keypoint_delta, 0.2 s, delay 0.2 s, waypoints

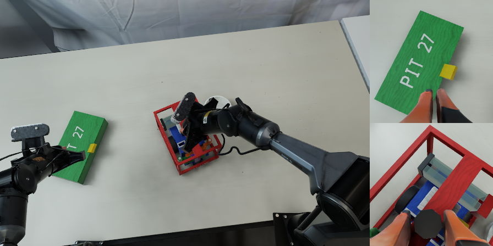R -21 725 294, -50 83 26, 48 1 88, 23. L -342 674 209, -7 84 54, 99 0 12, 0. Camera 867, -3 92 39, 100 4 0

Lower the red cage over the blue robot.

R499505500513501518491500478 L500500500500500499500500500
